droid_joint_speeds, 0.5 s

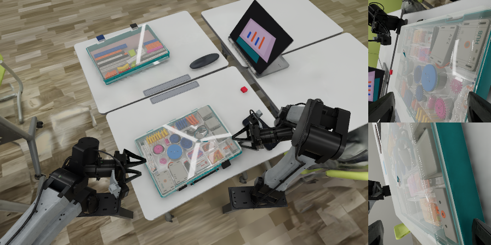R joints -26 104 46 -70 -56 -44, 206 -254 66, 4 89 -45, -1 -45 -90, 80. L joints -26 27 13 -28 50 101, 100 118 119, 10 -90 -43, -43 35 -83, 66. Camera -95 -18 830, 45 -3 -89, -5 -100 1

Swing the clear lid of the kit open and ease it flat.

[0.03, -0.11, 0.03, -0.08, -0.02, 0.05, 0.19, 0.00, 0.00, 0.00, 0.00, 0.00, 0.00, 0.33]
